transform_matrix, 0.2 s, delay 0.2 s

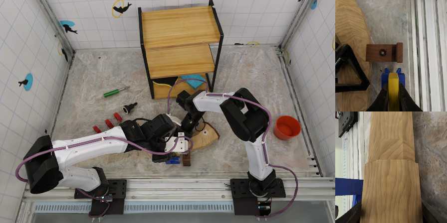R 179 13 37, -55 55 -63, 71 -7 -70, 53. L 108 15 118, -1 -51 -86, -100 2 -1, 11. Camera -179 5 951, 49 3 -87, 0 -100 -4
right matrix: 0.430 0.714 -0.553 0.179 0.831 -0.075 0.551 0.013 0.352 -0.696 -0.626 0.037; gripper: 0.053
left matrix: -0.024 -1.000 -0.006 0.108 -0.860 0.024 -0.509 0.015 0.509 -0.007 -0.861 0.118; gripper: 0.011

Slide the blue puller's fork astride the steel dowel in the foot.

right matrix: 0.431 0.713 -0.553 0.179 0.831 -0.075 0.551 0.013 0.351 -0.697 -0.626 0.037; gripper: 0.041
left matrix: -0.023 -1.000 0.017 0.112 -0.863 0.011 -0.505 0.014 0.505 -0.027 -0.863 0.119; gripper: 0.000
